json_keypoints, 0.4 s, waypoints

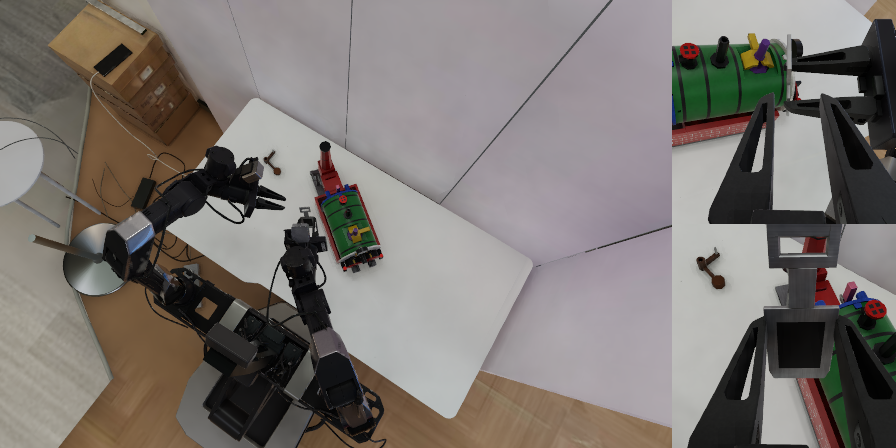R 361 56 302, 79 50 -36, 56 -82 9, 35. L 354 131 371, 37 -84 -40, -79 -51 35, 26. Camera 165 -159 1323, 22 14 -97, 53 -85 0
{"right": {"points": [266.0, -3.6, 344.6, 345.4, 79.1, 299.6, 376.4, 33.3, 304.3]}, "left": {"points": [310.6, 231.6, 418.5, 336.3, 118.8, 379.1, 372.6, 142.2, 362.8]}}

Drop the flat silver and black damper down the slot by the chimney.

{"right": {"points": [266.1, -3.4, 345.8, 355.5, 64.8, 302.7, 366.7, 48.3, 304.4]}, "left": {"points": [332.3, 186.4, 394.8, 357.2, 73.2, 355.7, 394.4, 97.0, 339.0]}}
